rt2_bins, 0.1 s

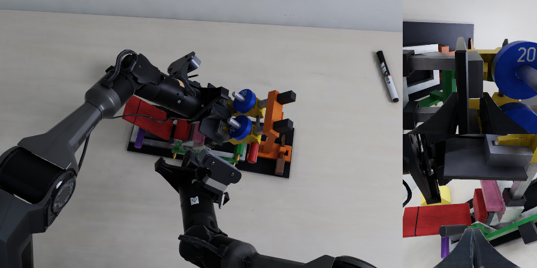R 306 40 134, 86 21 -47, -15 -77 -63, 0. L 399 -13 148, 3 -75 -66, -3 -66 75, 19. Camera -1 -14 951, 40 4 -91, 10 -99 0

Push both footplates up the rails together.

0 128 128 128 128 128 128 255 128 126 130 127 128 128 207
